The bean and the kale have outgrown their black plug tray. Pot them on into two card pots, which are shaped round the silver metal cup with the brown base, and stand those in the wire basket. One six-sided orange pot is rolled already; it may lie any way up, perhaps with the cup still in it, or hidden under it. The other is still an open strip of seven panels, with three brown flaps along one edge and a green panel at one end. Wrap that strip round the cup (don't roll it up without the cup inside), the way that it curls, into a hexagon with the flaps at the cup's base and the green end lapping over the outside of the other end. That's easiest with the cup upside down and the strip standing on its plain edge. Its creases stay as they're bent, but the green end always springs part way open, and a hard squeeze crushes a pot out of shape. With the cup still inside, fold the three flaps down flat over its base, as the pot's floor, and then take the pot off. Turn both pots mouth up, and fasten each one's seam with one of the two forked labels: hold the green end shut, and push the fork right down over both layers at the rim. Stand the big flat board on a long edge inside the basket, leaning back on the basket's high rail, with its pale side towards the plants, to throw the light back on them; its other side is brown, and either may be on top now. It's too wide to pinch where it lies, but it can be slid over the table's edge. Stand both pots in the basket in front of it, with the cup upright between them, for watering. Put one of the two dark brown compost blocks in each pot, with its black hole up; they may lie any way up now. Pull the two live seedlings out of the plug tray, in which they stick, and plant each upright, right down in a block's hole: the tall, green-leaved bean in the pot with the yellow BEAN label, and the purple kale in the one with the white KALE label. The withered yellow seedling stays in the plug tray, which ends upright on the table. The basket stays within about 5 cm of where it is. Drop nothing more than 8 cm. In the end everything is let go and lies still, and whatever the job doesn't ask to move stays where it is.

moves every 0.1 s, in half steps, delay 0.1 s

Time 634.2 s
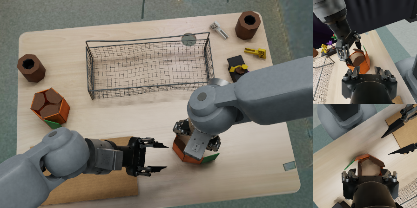C571 R521753311493600502410492544079e601627312 L504742298575565510493523403054e386667232

R500436502 L504518552471496484524
R500444500500506504492 L504520552471496486534
R502452496497512506492e540492479 L502520552471494486523
R508472495491524509480e553512470 L497514536485496493515
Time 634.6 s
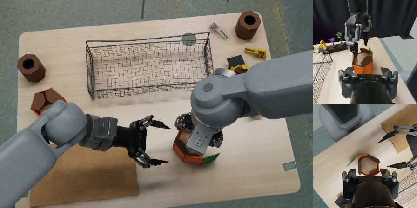C571 R521743311492600502411491545077e604622311 L506743306582558500496505400087e392673239

R507488493487534515485 L491514517496496500505
R511498493487536515482 L496506502
R512500495489536513490
R511500493489536513480
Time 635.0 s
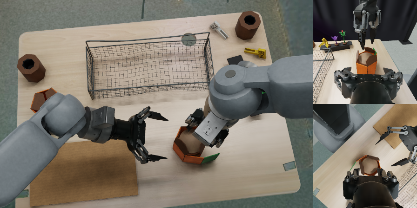C571 R523739310483598497425489565054e616625304 L506745310584555498499498400102e395675242

R511498491487536515484
R511498491487536515482
R513498493487536513490
R513500493487536513481
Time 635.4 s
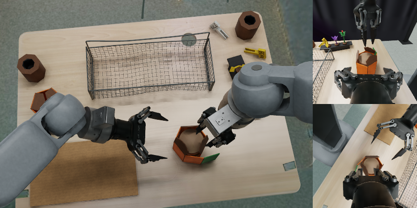C571 R525739308472596494446489583032e626629295 L506745310584555498499498400102e395675242

R512500495487536513485
R513500493487536513484
R513498493489536513491
R513498491489536513487
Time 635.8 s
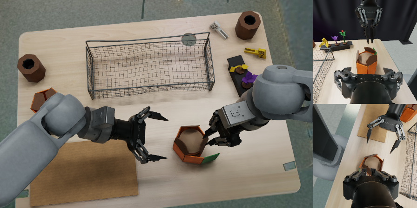C571 R527738307461592494470493595012e634632286 L506745310584555498499498400102e395675242

R513498491487534513491
R509500493491520507500
R504500498498506504500
hold
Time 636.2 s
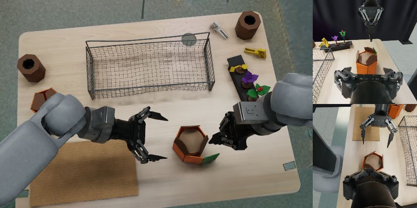C571 R529738306454589496488498599000e639633278 L506745310584555498499498400102e395675242

hold
hold
hold
L522514500
L542528502
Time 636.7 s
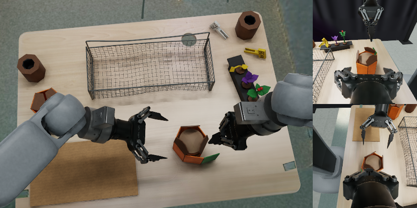C571 R529738306453588496488498599000e640633277 L507745310584555498499499400102e396676243

L554534497498502500500
L546534498
L530522499
L522518498
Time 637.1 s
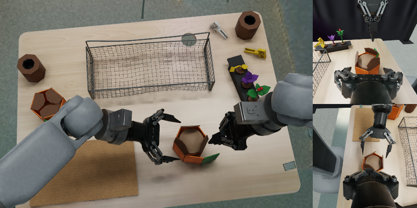C571 R529738306453588496488498599000e640633277 L515751310584555498498498400102e401680245

L522518500
L524518496
L518516498
L514512497
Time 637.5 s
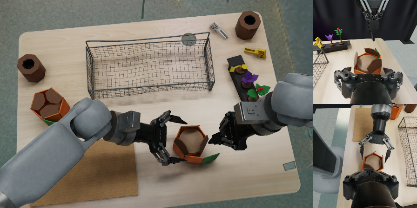C571 R529738306453588496488498599000e640633277 L520754310584555498498498400102e405683246

L510508497
L508508497
L510510497
L514510497
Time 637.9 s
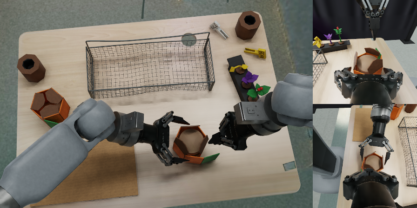C571 R529738306453588496488498599000e640633277 L522756310583555498498498400102e406684247

L514510497
L508506499500500500491
L502502498500500500491
L500502498498500500493
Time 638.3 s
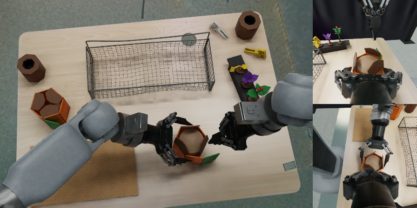C571 R529738306453588496488498599000e640633277 L524757310583555498498498400098e408685248

hold
hold
L504498498
hold
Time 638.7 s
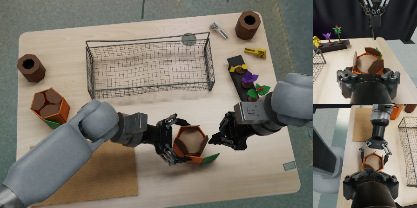C571 R529738306453588496488498599000e640633277 L524757310583555498498498400093e408685248

L502500498500502500487
L500500498500502500487
L500500500500500500491
hold
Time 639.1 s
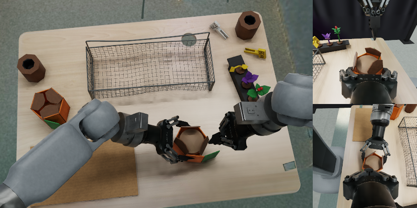C571 R529738306453588496488498599000e640633277 L524757310583555497498498400083e408685248

hold
hold
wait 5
R500528496
R503554492
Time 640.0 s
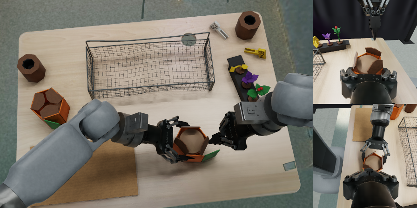C571 R529738306453588496488498599000e640633277 L524757310583555497498498400082e408685248

R492550497
R479528508
R472520518
R476524518
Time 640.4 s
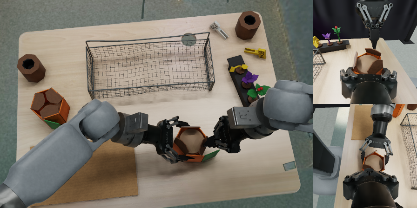C571 R527745306453588496488498599000e637637280 L524757310583555497498498400082e408685248

R485526513
R489526507
R496516504e489500515
R500508500e493494511
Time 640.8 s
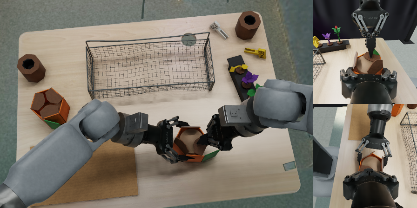C571 R523750308453588496488498599000e633640284 L524757310583555497498498400082e408685248

R504468502
R504432502
R495438516502488500500
R492466525502474500500
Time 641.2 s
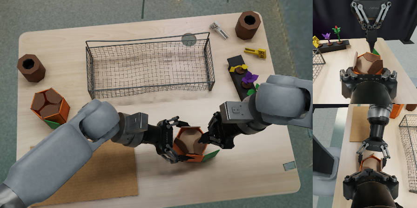C571 R523745308453588495488499599000e634637284 L524757310583555497498498400082e408685248

R491488537502468498500
R494496542502466498500
R492500544502464498500
R494502544502466498500
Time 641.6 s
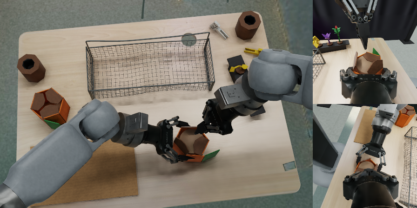C571 R521740313455588484464498593000e628633293 L524757310583555497498498400082e408685248

R492500544502466498500
R494500542500466498500
R497520534502476498500
R500540526502488498500
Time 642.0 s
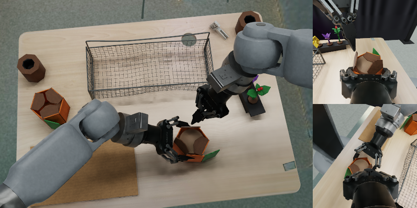C571 R519739319460588474444498583000e619632301 L524757310583555497498498400082e408685248

R503538494
R502526476
R503522466
R505526466
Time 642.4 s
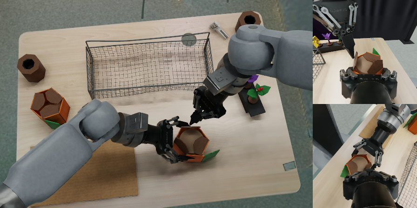C571 R518746319461588474439497580000e616635303 L524757310583555497498498400082e408685248

R504528474e505522490
R503526484e501524492
R503514492
R502506500
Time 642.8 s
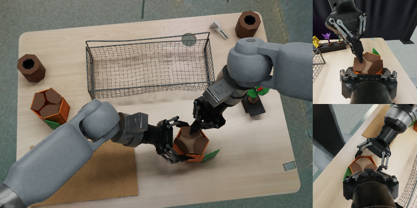C571 R519750315462588473439498579000e617637301 L524757310583555497498498400082e408685248

R502468502
R504430502
R489436493502512500500
R478466480502526500500
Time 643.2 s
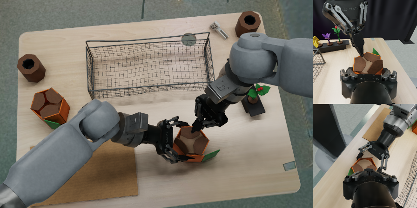C571 R519743315462589474441498581000e619635300 L524757310583555497498498400082e408685248

R475490460498532500500
R473494458498534500500
R473496458500534500500
R472498457500532502500
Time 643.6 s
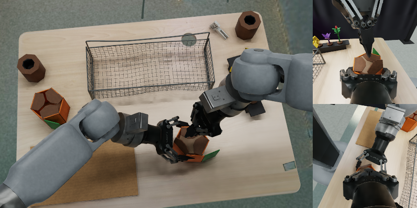C571 R514740310457589484462498593000e624637296 L524757310583555497498498400082e408685248

R483520468498520502500
R494540481498508500500
R512536505
R525520516
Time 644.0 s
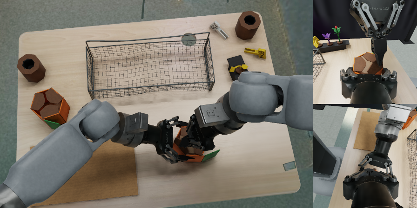C571 R511744305454588489474498597000e626641292 L524757310583555497498498400082e408685248

R530520525
R528528524
R519530514
R514528505
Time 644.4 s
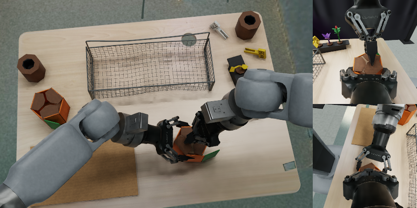C571 R515748309454588490474498597000e626641292 L524757310583555497498498400082e408685248

R506516503e495494508
R502508502e495492508
R502484500
R502462500
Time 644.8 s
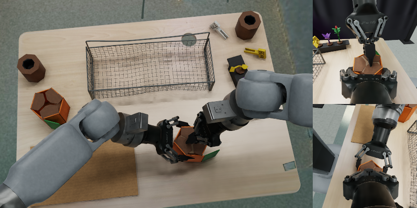C571 R516750309454588489474499597000e626641292 L524757310583555497498498400082e408685248

R502448502
R500446504
R500466502
R500488502
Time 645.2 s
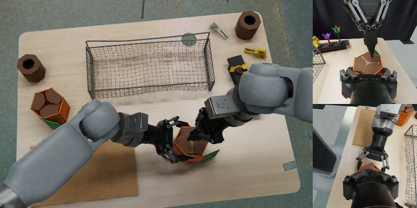C571 R516742309455588489474498597000e628637292 L524757310583555497498498400082e408685248

hold
hold
hold
R532504497500496502514 L500500500500500500515
R561508495500490504509 L500500500500500500515
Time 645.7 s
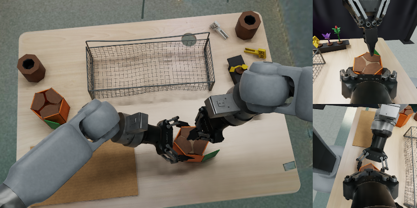C571 R516741309454588489473498596001e629636291 L524757310583555497498498400083e408685248

R558508497498494500508 L500500500500500500511
R548508500498496500510 L476482502
R546506498500494502509 L450466502
R558510499500494502507 L437456507
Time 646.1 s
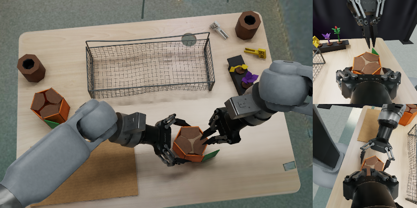C571 R527742307453587486468499595014e634634286 L521755309583555497498497400096e406684247

R538506499 L464468503
R542506500500496500500 L468462501504506502494
R552506496500492502500 L462450501506512504494
R558510499500492502500 L457446508508510505495
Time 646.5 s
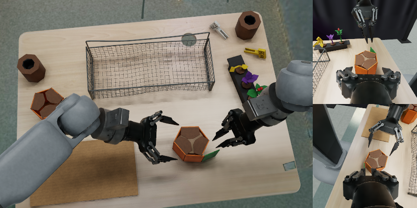C571 R534743307452586484464498593018e637632281 L513750309583556495496497400095e400679245

R534508501 L467442505511516509500
R512502501e505506490 L470436497513524513500
L482442504513520509500
L476448502513520511500
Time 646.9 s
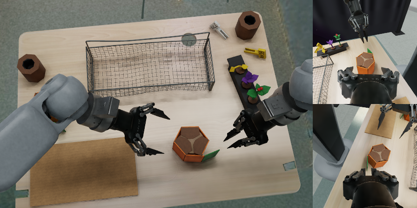C571 R541744306452586482461498592018e640631277 L505738310578562490485503401091e395672249

L466446497513526515500
L475450506511520509500
L470460503513522511490
L452464498515528515490
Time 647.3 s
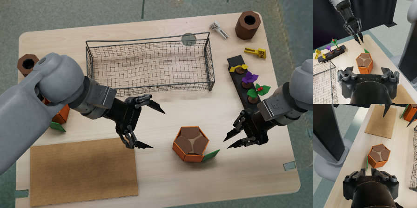C571 R541744306452586482461498592018e640631277 L498728311570570483468510406089e392665254

L441462507519532516493
L435478505517532517500
L430494502517530517500e476444518
L427502504517528515500e473440514
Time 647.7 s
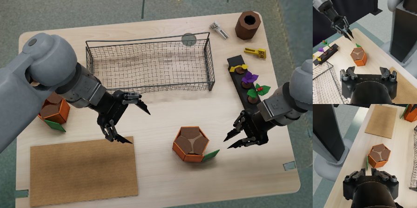C571 R541744306452586482461498592018e640631277 L488722311558578478449515415081e390660258

L448504502509518511500
L452508500509520511490
L438512503513526515490
L446510503511518513492e484458505
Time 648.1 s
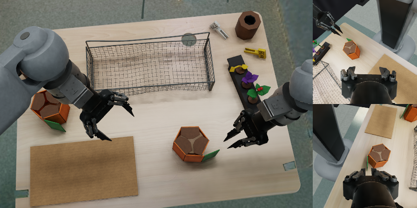C571 R541744306452586482461498592018e640631277 L475723312546586477432517429076e386651259

L450514504511518511500e484454505
L438524501513526515500
L458518500509520511500
L462524499509520509500
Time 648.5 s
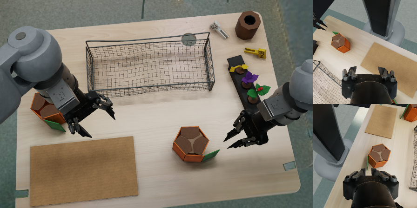C571 R541744306452586482461498592018e640631277 L463727313534592478421515441071e383644259

L450538502513526513500e492474499
L462530497509518511500e492470503
L470534497509518511500
L464550501513524513500
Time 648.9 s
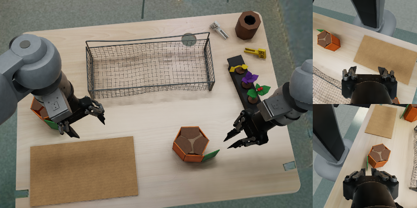C571 R541744306452586482461498592018e640631277 L456732313525595481413513452071e382641259

L470548495509520511500
L476550494507518509500
L478556500509520511500e503500508
L481558492507520511500e505500510
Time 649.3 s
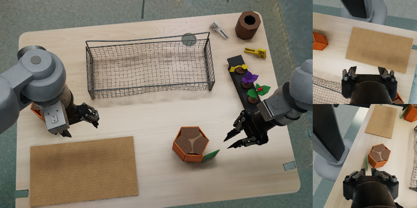C571 R541744306452586482461498592018e640631277 L449743314513598487406509468071e382642258

L486534497505512506500
L488526499504508504500
L488528501503510506500
L488530497503510506500
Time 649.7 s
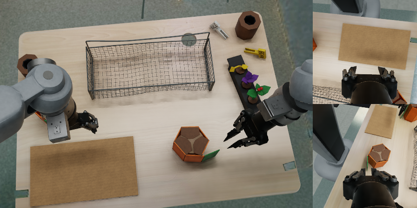C571 R541744306452586482461498592018e640631277 L447749314508599490403505476071e383643259

L492524499504508504500
L492520497502506502500
L494516499502506502500
L492516499502506502500e501490508
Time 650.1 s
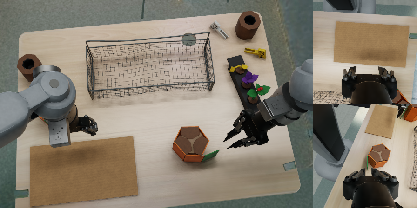C571 R541744306452586482461498592018e640631277 L445754314504600492402503482071e383644260

L494516497502506502500e501488510
L490514501504504504500
L496510502
L500506500
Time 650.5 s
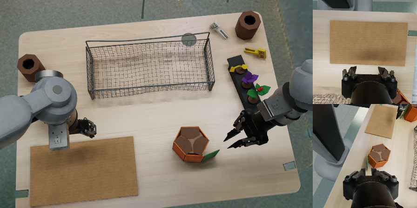C571 R541744306452586482461498592018e640631277 L443757314502600494401501486071e383643261

hold
hold
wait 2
R484520497 L497518508
R473536492 L497530516
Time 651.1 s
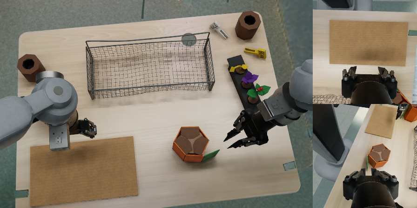C571 R541744306452586482461498592018e640632277 L443758314502600494401501486071e384644261

R475532490 L495528514498502502500
R489530493 L495522512
R494530497 L497520510
R494530496 L496518506
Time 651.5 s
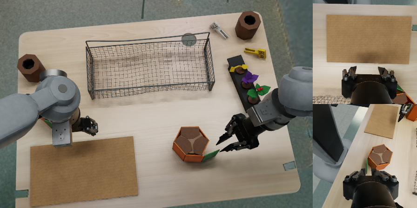C571 R537750305452586482461498592018e637635280 L443763317501600494401501487071e386646264

R494524497 L496514506e505490514
R494520499 L497510506e505486516
R498514498 L497506506
R498512498 L500508502
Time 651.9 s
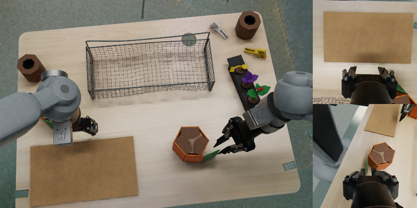C571 R536754305452586482461498592018e636637282 L443766318501600494401500487071e387645266

R496514500 L500510500
R496516500 L498512500
R496514498 L498510500
R498508498498500500482 L500504500e501488508
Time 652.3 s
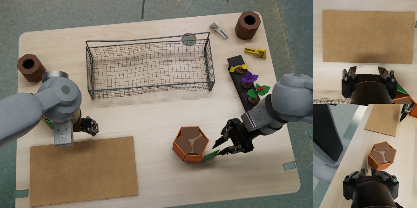C571 R535756304452586482461498592018e635638283 L443768318501600494401500487071e388646266

R498504500498498500482 Le501488508
R500502500500498500490
Re503506494
hold
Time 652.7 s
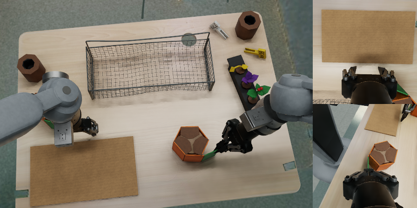C571 R535757304453586481461499592002e634639283 L443768318501600494401500487071e388645268

hold
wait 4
L500504500
L500508500
L498512500
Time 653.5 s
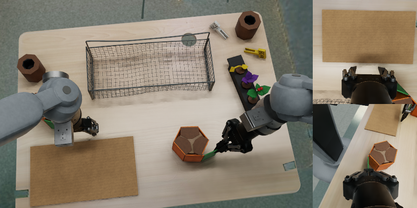C571 R535757304453586481461498592002e635640283 L443768318501600494401500487071e388645268

L496514500
L496512500
L500500500
L500500500
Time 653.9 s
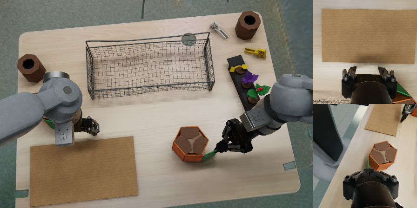C571 R535757304453586481461498592002e635640283 L443769319502600494401501487072e389645268

L500500500
hold
R500492500 L499500490
R500486500 L498500480
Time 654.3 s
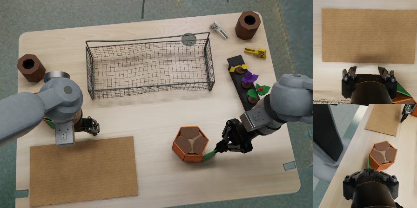C571 R535757304453586481461498592002e635639283 L443769319501600494401500487071e389645268

R500480502 L499502470
R497478506 L499502464
R497474506 L504502456
R498472504 L504502452
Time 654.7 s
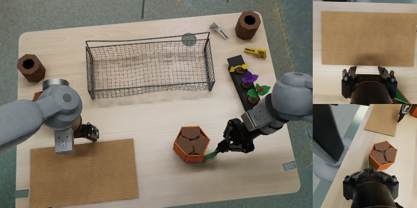C571 R536755304453586481461499592002e635638282 L443769314501600494401500486071e387645266

R496468504 L506502448
R496470504 L506500452
R496478506 L505502464
R498482504 L504502472
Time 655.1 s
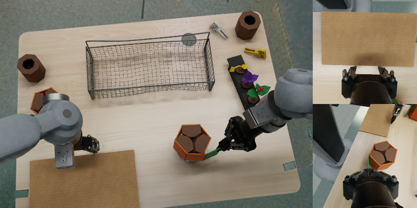C571 R536750304453586481461499592002e637636281 L444769306501600494401500486071e385644262

R498482504 L502502474
R496482504 L502502472
R496484504 L502502476
R498488504 L500502482
